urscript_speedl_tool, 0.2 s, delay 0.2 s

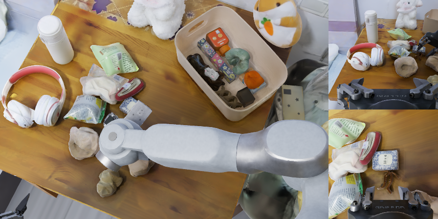R -117 1108 367, -10 90 41, 78 33 -53, 50. L -355 968 173, 24 58 78, 96 0 -29, 102. Camera 1156, 0 94 35, 100 0 0

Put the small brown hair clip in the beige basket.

speedl(in_tool([-0.001, -0.004, 0.033, 0.00, 0.00, 0.00]), a=5) # right
rq_move(131) # right
speedl(in_tool([0.000, 0.000, 0.000, 0.00, 0.00, 0.00]), a=5) # left
rq_move(0) # left
